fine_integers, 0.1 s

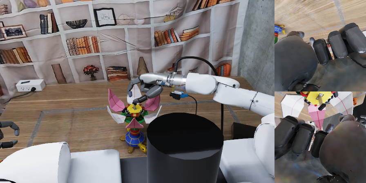R 481 21 275, -21 67 -71, -90 -42 -13, 22, tips -31 -156 226, -28 -184 226, -7 -148 128, 12 -151 122, 32 -151 116. L 399 456 190, 23 -55 -81, 97 17 16, 21, tips -40 152 229, -40 181 229, -12 147 136, 10 150 133, 29 151 125. Camera -204 71 813, 80 -8 -59, -10 -99 0
48129,2117,27525,-21532,12967,7687,2211,-3131,-15574,22553,-2755,-18374,22585,-654,-14785,12757,1240,-15090,12175,3167,-15077,11582,39864,45601,18983,16903,19045,-3656,2112,-3963,15246,22889,-3953,18091,22913,-1240,14688,13604,1012,14955,13261,2870,15144,12512

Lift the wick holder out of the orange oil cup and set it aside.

48126,2114,27552,-21538,12965,7679,2400,-3126,-15590,22545,-2746,-18343,22575,-655,-14786,12756,1240,-15091,12174,3167,-15077,11581,39497,48368,17152,15542,19669,-3865,2400,-3916,15329,22848,-3949,18081,22910,-1240,14688,13604,1016,14949,13269,2870,15144,12512
